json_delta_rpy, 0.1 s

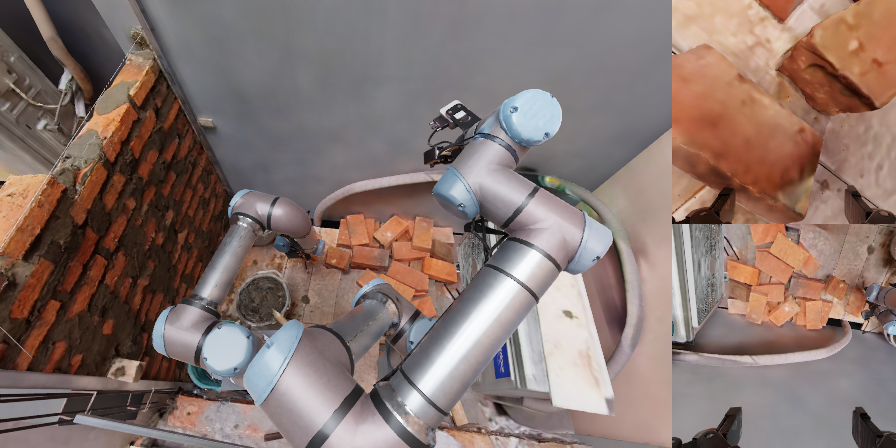R 372 -292 1044, 50 -1 -87, -1 100 -1, 88. L 568 150 84, -19 -11 -98, -87 -45 22, 88. Camera -108 -19 1615, 49 0 -87, -2 -100 -1

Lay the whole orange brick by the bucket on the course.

{"left": {"position": {"x": -1.1, "y": -3.3, "z": 2.7}, "rotation": {"roll": 0.1, "pitch": 0.7, "yaw": 0.0}}}
